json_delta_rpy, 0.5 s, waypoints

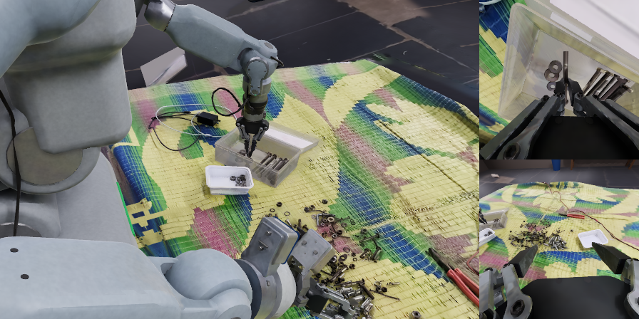R 295 -318 234, 77 24 -59, 29 -96 -2, 101. L 443 311 27, -8 3 -100, 86 -50 -8, 7. Camera -22 -692 809, 32 74 -59, 92 -40 0

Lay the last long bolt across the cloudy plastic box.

{"left": {"position": {"x": 7.9, "y": -13.3, "z": 27.4}, "rotation": {"roll": -0.3, "pitch": 0.1, "yaw": -3.8}, "grip": 0.00}}
